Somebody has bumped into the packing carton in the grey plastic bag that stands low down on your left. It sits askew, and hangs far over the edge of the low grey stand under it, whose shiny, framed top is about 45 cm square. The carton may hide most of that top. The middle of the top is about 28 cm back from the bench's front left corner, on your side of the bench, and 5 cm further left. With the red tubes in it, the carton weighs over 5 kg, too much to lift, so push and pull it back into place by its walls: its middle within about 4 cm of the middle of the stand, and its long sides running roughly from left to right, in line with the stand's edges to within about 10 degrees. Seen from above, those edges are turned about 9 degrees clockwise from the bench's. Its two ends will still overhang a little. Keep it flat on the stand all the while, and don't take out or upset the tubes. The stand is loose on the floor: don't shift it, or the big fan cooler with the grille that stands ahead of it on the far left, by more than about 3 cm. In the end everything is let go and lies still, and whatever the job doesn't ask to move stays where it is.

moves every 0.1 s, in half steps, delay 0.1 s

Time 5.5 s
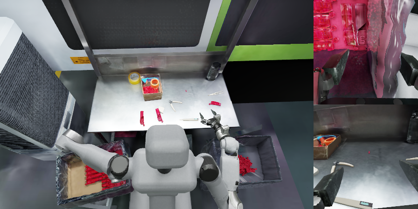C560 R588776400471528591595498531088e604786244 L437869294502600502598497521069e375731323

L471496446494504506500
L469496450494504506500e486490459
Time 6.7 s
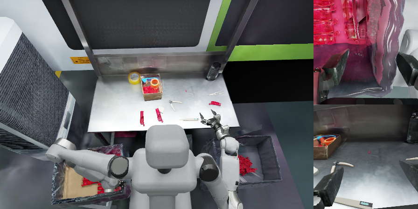C560 R588776400471528591595498531088e604786244 L430866280502600501599498511069e371726309

L471504478496500506500
L475506485498502506500
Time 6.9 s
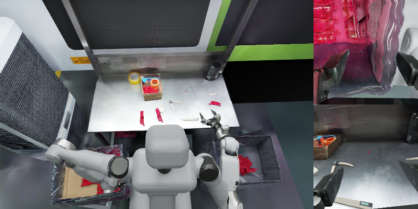C560 R588776400471528591595498531088e604786244 L430866279502600501599498511069e370726309

L477506487498502506500
L477506485496500506500
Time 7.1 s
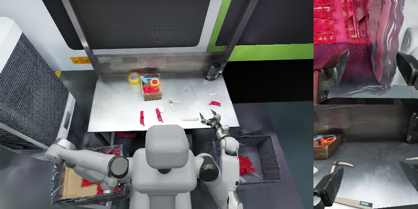C560 R588776400471528591595498531088e604786244 L429866279502600501599497510069e371726309

L477506487496500506500
L477504487496500506500
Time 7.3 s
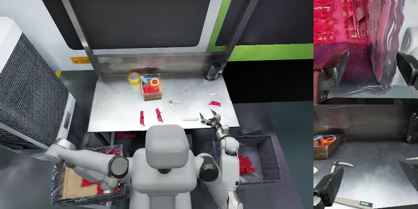C560 R588776400471528591595498531088e604786244 L429866279502600501599497511069e370726309

L477504487498500506500
L477504487498500506500
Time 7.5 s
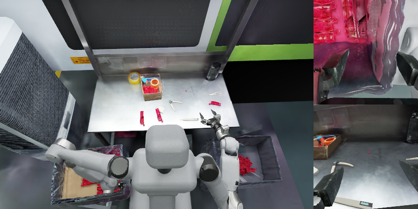C560 R588776400471528591595498531088e604786244 L429866279502600501599497511069e371726309

L477506487498500506500
L477506489498500506500
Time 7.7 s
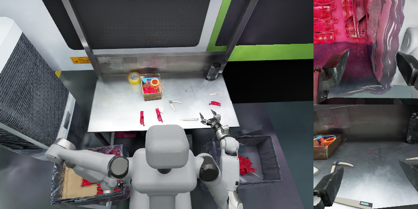C560 R588776400471528591595498531088e604786244 L429866279502600501599497511069e370726309

L477506489498500506500
L477506489496502506500
L477506489496502506500
L477504489498500506500
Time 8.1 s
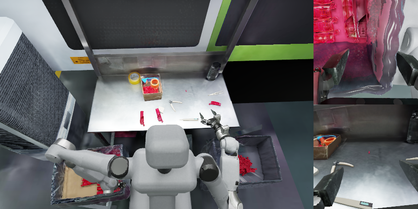C560 R588776400471528591595498531088e604786244 L429866279503600501599497510069e371726309

L477504489498500506500
L477506489498500506500
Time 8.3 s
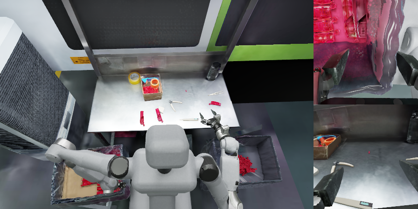C560 R588776400471528591595498531088e604786244 L429866278502600501599497510069e371726309

L479506489498500506500
L479506489498500506500
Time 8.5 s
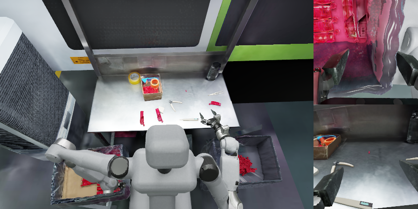C560 R588776400471528591595498531088e604786244 L429866278502600501599498511069e371726309

L478504491498502506500
L478504491498502506500
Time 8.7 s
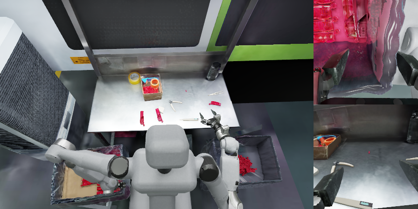C560 R588776400471528591595498531088e604786244 L429866278502600501599498511069e370726309

L478504491498500506500
L476504491498500506500
L476504491498500506500
L479506489498500506500
L478506491498500506500
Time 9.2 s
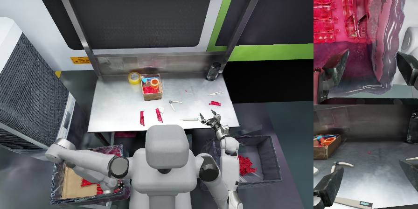C560 R588776400471528591595498531088e604786244 L429866278502600501599498510069e371726309

L478506491498500506500
L478504491498500506500
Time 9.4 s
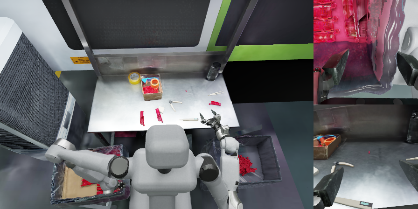C560 R588776400471528591595498531088e604786244 L429866278502600501599498511069e370726309

L478504493498500506500
L465502476498506506500
L450498457498510506500
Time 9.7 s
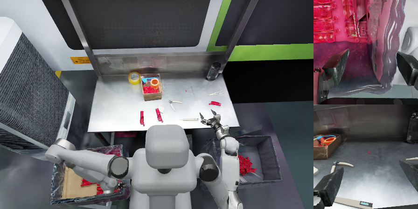C560 R588776400471528591595498531088e604786244 L429865278502600501599498510069e371726309

L439496446496512506500
L433496442496512508500e502488508
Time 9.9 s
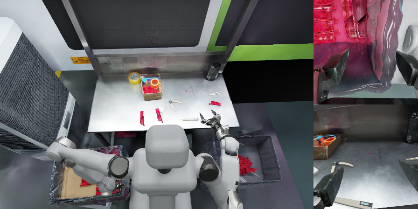C560 R588776400471528591595498531088e604786244 L428865277503600502600497508069e371726311

L433496450498512508500e500486500
L432496454498510508500
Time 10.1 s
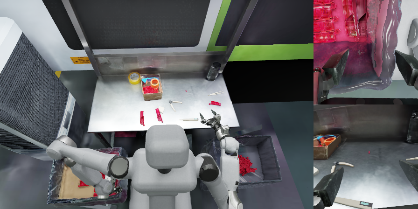C560 R588776400471528591595498531088e604786244 L423864271503600501600497503069e372725313

L444500467496508508500
L447500473496506508500e500486496
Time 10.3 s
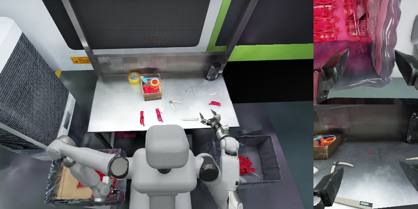C560 R588776400471528591595498531088e604786244 L419863268502600501600498500069e372724314

L449500479498506506500e499484490
L445500477498506508500
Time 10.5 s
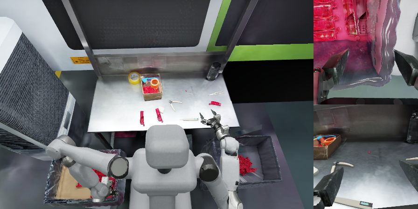C560 R588776400471528591595498531088e604786244 L417863266503600500600497498069e372723314

L449502481500506508500
L457502486500504506500
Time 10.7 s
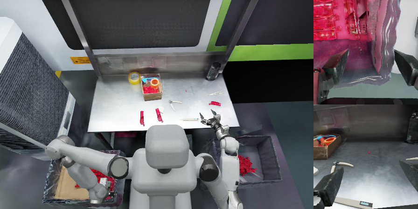C560 R588776400471528591595498531088e604786244 L416862265503600500600497497069e372722313

L457502488498504508500
L455502487498506508500e497486488
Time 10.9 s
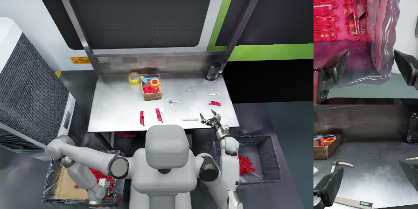C560 R588776400471528591595498531088e604786244 L415862264503600501600497496069e372722313

L453502485500504508500e495482482
L453502485500504508500
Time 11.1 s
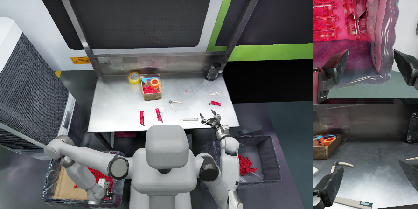C560 R588776400471528591595498531088e604786244 L413862263503600500600497494069e372721313

L455502489498504508500
L460504492498504508500
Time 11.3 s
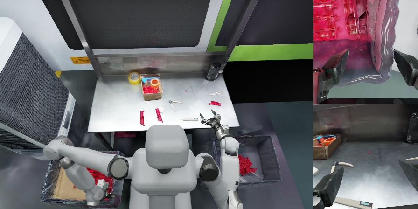C560 R588776400471528591595498531088e604786244 L412862263503600500600497494069e371720312

L464504494500502508500e498494494
L466504496500502508500e498494492
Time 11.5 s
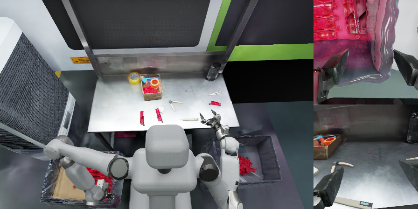C560 R588776400471528591595498531088e604786244 L412862262503600500600497493069e371719312

L466504496500502508500
L466506496500502508500
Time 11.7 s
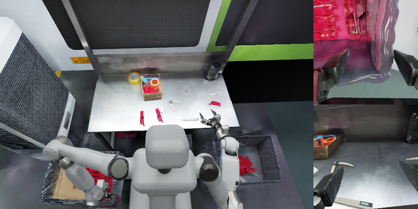C560 R588776400471528591595498531088e604786244 L412862262503600500600497493069e371719311

L468506496500500508500
L468504496500500508500
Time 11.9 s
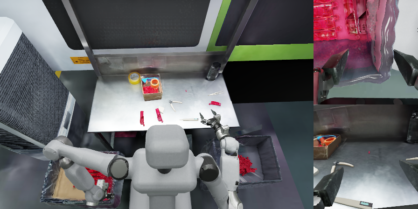C560 R588776400471528591595498531088e604786244 L411862262503600500600497493069e371719311

L468504496500502508500
L468504496500502508500
L484502495500502508500
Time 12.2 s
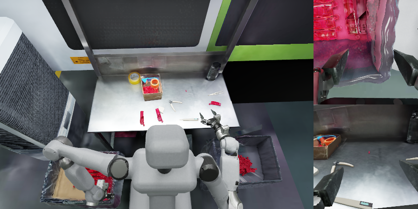C560 R588776400471528591595498531088e604786244 L411862262503600500600497493069e371719311

L500498494498502508500
L502480494498500506500
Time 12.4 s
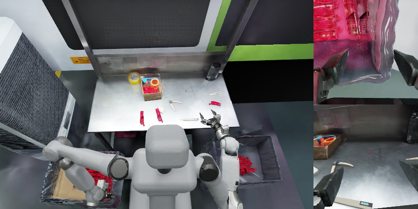C560 R588776400471528591595498531088e604786244 L411862262501600500600499493069e371719311

L502462494
L496440504e519466551
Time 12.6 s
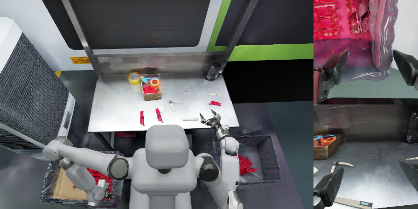C560 R588776400471528591595498531088e604786244 L411859262499600500600501493068e372718312

L491426516502500500500e527446562
L474440535
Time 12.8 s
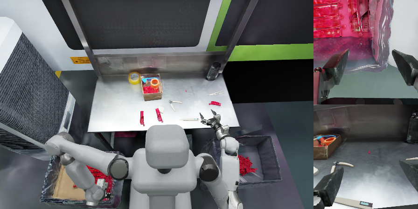C560 R588776400471528591595498531088e604786244 L410853263499600500600501493068e374715318

L468458542504500498500
L465474544e523440521
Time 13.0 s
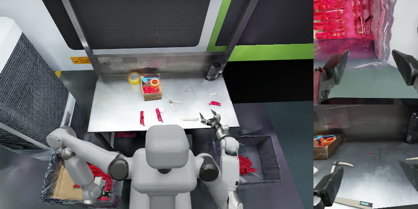C560 R588776400471528591595498531088e604786244 L408847267499600501600501493068e377710324

L464476540504500500500e520432503
L461474548506500500500
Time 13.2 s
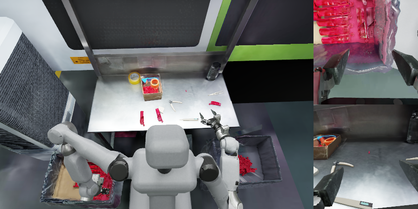C560 R588776400471528591595498531088e604786244 L405845270500600502600500493067e380704327

L461476546506502502500
L477488525e509456484
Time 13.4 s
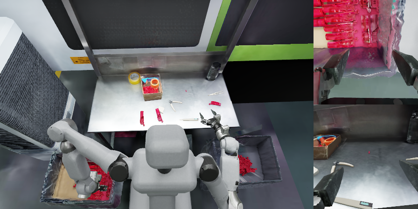C560 R588776400471528591595498531088e604786244 L401842275500600504600501493067e382698329

L483490517502500500500e504452466
L483488523
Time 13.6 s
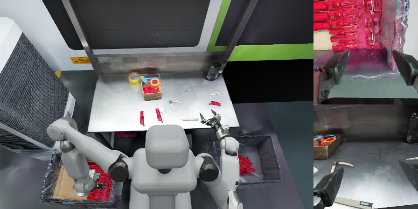C560 R588776400471528591595498531088e604786244 L399841277499600505600501492067e384694328

L479488525504500500500
L485492517e506464472
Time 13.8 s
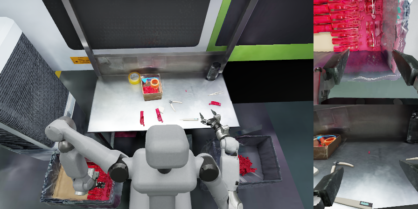C560 R588776400471528591595498531088e604786244 L397840280500600506600501493067e385690326

L487494511e500462458
L489494515
